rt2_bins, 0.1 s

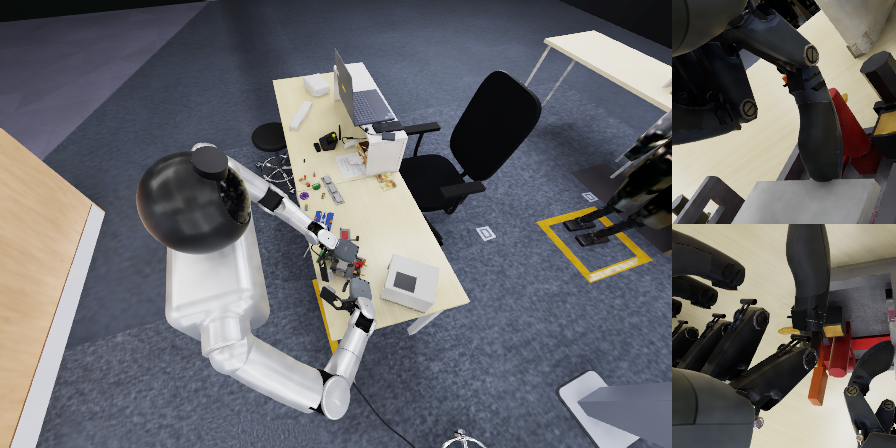R 322 -159 71, -31 13 -94, 39 92 0, 36, tips 22 90 50, 6 151 132, -22 87 78, -43 102 82, -63 120 75. L 375 -18 47, 10 11 -99, -77 64 -1, 40, tips 20 -58 59, 15 -142 139, -18 -101 59, -38 -117 63, -56 -130 67. Camera 177 -462 1081, 19 52 -83, 94 -34 0

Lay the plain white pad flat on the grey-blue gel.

0 128 128 128 128 128 128 156 128 128 128 128 128 128 128 128 128 128 128 128 128 128 128 128 128 127 128 128 128 255 128 128 128 128 128 128 128 128 128 128 128 128 128 128 128
